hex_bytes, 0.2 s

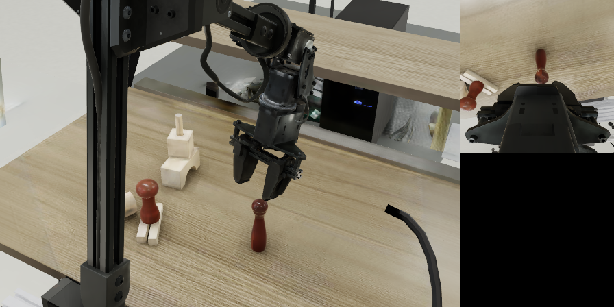R 31 407 553, -19 96 -19, 70 0 -71, 34. Camera 502, 0 56 83, 100 0 0

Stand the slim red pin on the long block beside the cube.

8158208127FA8177EA52B
